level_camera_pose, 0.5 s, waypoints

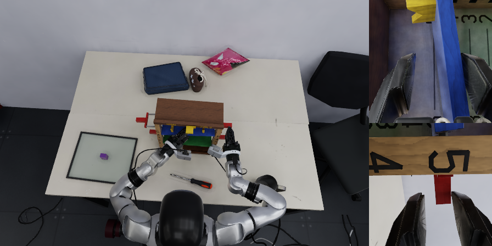R 192 899 380, -5 1 100, -2 -100 1, 28. L 34 896 378, 71 -1 71, 1 100 1, 44. Camera 1096, 2 91 42, 100 -2 0
R548725345495501600498400501028 L509724344571499571501600501044

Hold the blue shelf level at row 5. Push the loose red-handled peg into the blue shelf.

R541724331476500597500400500036 L504726340570501572499600500045
